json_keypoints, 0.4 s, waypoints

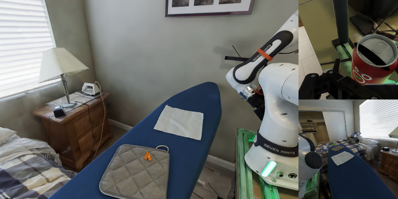R -70 -240 9, -73 39 -56, 48 88 -2, 87. Camera 209 596 434, 41 -80 -43, -89 -46 -1
{"arm": {"points": [18.4, -286.1, 75.9, -95.1, -286.9, 9.6, -43.9, -192.5, 7.8]}}

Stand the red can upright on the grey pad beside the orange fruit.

{"arm": {"points": [14.7, -279.6, 71.6, -96.5, -278.9, 1.5, -44.3, -185.1, 1.8]}}
